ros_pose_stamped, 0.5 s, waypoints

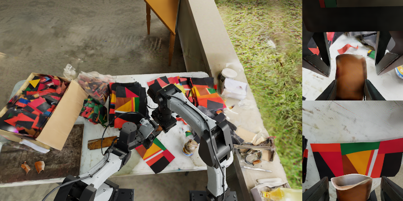R 291 2 144, -6 6 -100, -79 -62 1, 57. L 272 29 142, 58 -73 -37, -78 -62 0, 29. Camera -122 45 970, 56 1 -83, 2 -100 0
right_pose: {position: {x: 0.2909, y: 0.0024, z: 0.1443}, orientation: {x: -0.898, y: 0.438, z: 0.042, w: 0.012}}
right_gripper: {position: 0.0567}
left_pose: {position: {x: 0.2723, y: 0.0292, z: 0.1419}, orientation: {x: 0.746, y: -0.359, z: 0.504, w: 0.245}}
left_gripper: {position: 0.0291}

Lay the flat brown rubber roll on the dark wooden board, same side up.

right_pose: {position: {x: 0.3107, y: -0.0386, z: 0.1521}, orientation: {x: -0.895, y: 0.445, z: 0.043, w: 0.015}}
right_gripper: {position: 0.0564}
left_pose: {position: {x: 0.2487, y: 0.0752, z: 0.1512}, orientation: {x: 0.768, y: -0.334, z: 0.497, w: 0.226}}
left_gripper: {position: 0.0241}
